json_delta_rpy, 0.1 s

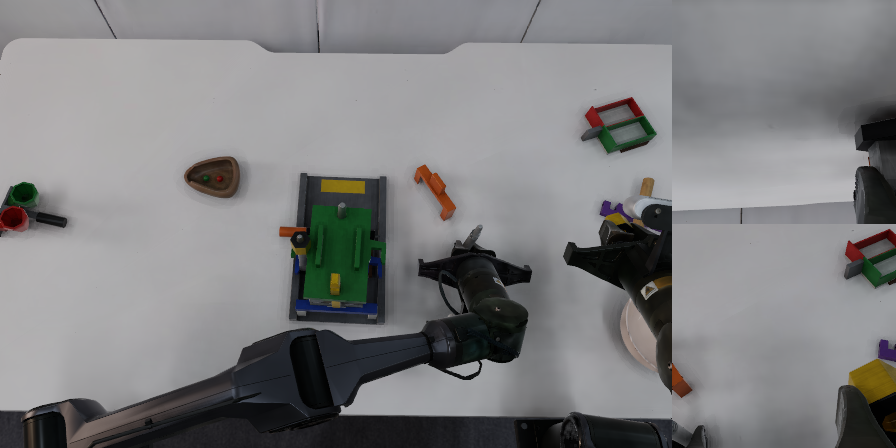R 241 -350 240, 77 -12 -63, -17 -99 -2, 25. L 293 -209 36, 72 -4 -70, 7 100 1, 14. Camera -1 1 858, 38 0 -92, -1 -100 0

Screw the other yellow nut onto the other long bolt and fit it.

{"right": {"grip": 0.00}, "left": {"position": {"x": 0.2, "y": 0.3, "z": -1.7}, "grip": 0.00}}
